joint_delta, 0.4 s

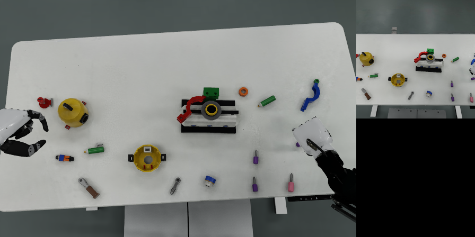R joints 43 -58 6 102 -122 9 -26, 373 -346 29, 0 2 -100, 95 32 0, 36, tips -42 122 189, -44 176 205, -49 122 151, -69 128 142, -89 134 133. L joints -110 92 37 -99 64 -24 -14, 349 346 219, -1 -65 -76, 99 -12 9, 21, tips 37 100 198, 41 157 210, 44 111 155, 65 115 148, 87 119 142. Camera 158 27 959, 30 0 -95, 0 -100 0

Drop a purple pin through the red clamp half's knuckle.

R492514496488492491493498t500500500i500500500 L500500500500500500500504t500500500i500500500
